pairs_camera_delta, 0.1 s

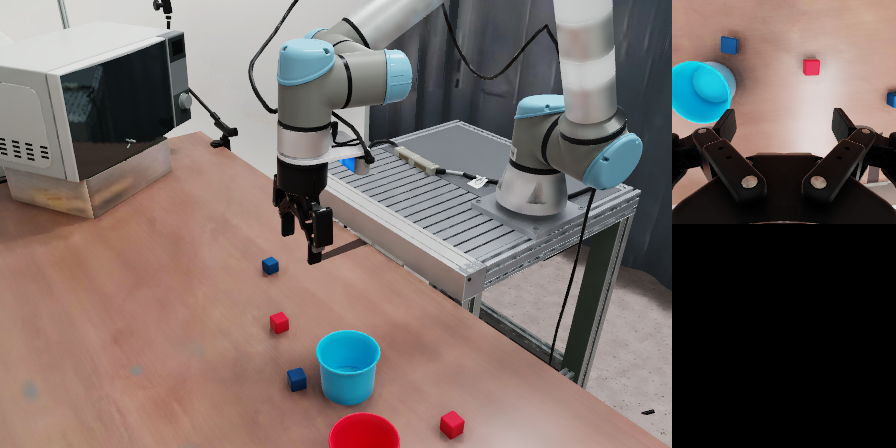R -56 40 973, -5 86 51, -50 -46 73, 87. Camera 713, 0 -87 -50

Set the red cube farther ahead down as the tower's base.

position x=-38 y=+79 z=+78 rotation rx=-0.9 ry=+1.0 rz=-1.7
